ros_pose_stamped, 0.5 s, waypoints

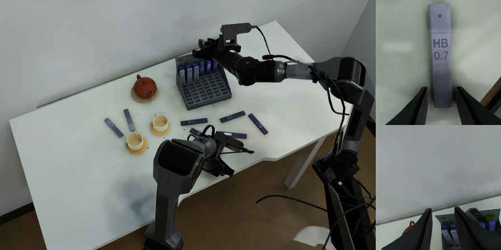R 471 -71 300, 94 5 -32, -4 -96 -26, 26. L 189 50 13, 10 -14 -99, -82 -57 0, 31. Camera -250 365 1123, 48 -25 -84, -46 -89 0
right_pose: {position: {x: 0.4713, y: -0.0705, z: 0.3001}, orientation: {x: -0.808, y: 0.095, z: -0.573, w: 0.095}}
right_gripper: {position: 0.0258}
left_pose: {position: {x: 0.1891, y: 0.0496, z: 0.0128}, orientation: {x: 0.881, y: -0.464, z: 0.076, w: 0.039}}
left_gripper: {position: 0.0307}

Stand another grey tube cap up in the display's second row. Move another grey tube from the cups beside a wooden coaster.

right_pose: {position: {x: 0.4715, y: -0.0704, z: 0.3001}, orientation: {x: -0.809, y: 0.095, z: -0.573, w: 0.094}}
right_gripper: {position: 0.0249}
left_pose: {position: {x: 0.2125, y: 0.0603, z: 0.0381}, orientation: {x: 0.903, y: -0.420, z: 0.085, w: 0.036}}
left_gripper: {position: 0.0311}
